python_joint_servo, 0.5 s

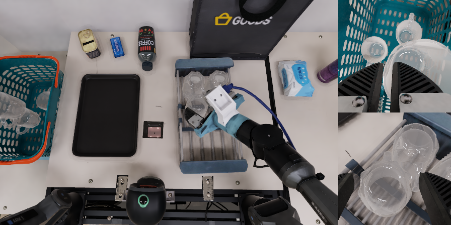R joints 17 75 -30 82 15 -98, 309 -117 244, 59 47 -66, 64 -77 3, 76. L joints 48 87 -68 -18 58 43, 276 503 284, 38 6 -92, 21 -98 2, 8. Camera 108 -28 832, 28 1 -96, 1 -100 -1
right.servo_j([0.299, 1.313, -0.528, 1.431, 0.262, -1.711])
right.gripper.move(0.076)
left.servo_j([0.834, 1.512, -1.180, -0.310, 1.017, 0.752])
left.gripper.move(0.008)

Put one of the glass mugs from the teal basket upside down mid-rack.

right.servo_j([0.266, 1.087, -0.571, 1.435, 0.391, -1.523])
right.gripper.move(0.075)
left.servo_j([0.618, 1.330, -1.123, -0.644, 0.986, 0.530])
left.gripper.move(0.000)
